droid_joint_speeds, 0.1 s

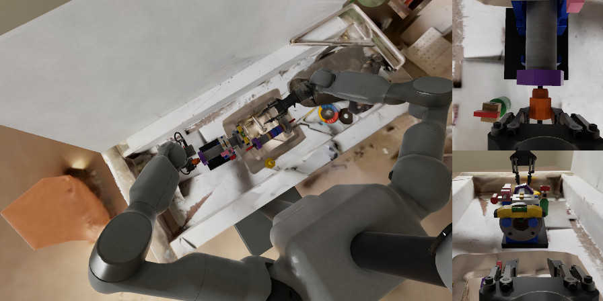R joints 1 28 -67 77 56 20 -56, 452 -147 140, 3 88 -47, 100 -3 0, 46. L joints 126 53 -54 -94 -52 15 35, 446 258 118, 0 -14 -99, -100 4 0, 32. Camera 264 182 1069, 16 -9 -98, -52 -85 0

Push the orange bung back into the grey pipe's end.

[0.00, 0.00, 0.00, 0.00, 0.00, 0.00, 0.00, 0.49, 0.01, 0.01, -0.01, 0.00, 0.00, 0.00, -0.01, 1.00]
